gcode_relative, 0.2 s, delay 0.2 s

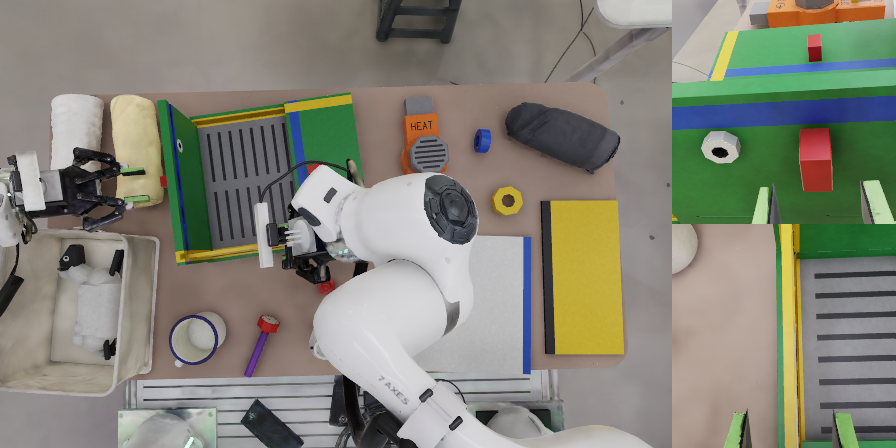R 461 77 184, -7 56 -82, 99 12 0, 45. L 561 334 162, 15 -92 -37, -99 -17 2, 44. Camera 451 -5 845, 6 1 -100, -2 -100 -1

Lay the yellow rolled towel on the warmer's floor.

T1 G91 G1 X6.4 Y-27.5 Z15.5 A-0.6 B0.1 C-0.1 S44.7
T2 G91 G1 X-6.7 Y6.7 Z11.6 A3.2 B2.6 C4.2 S44.9
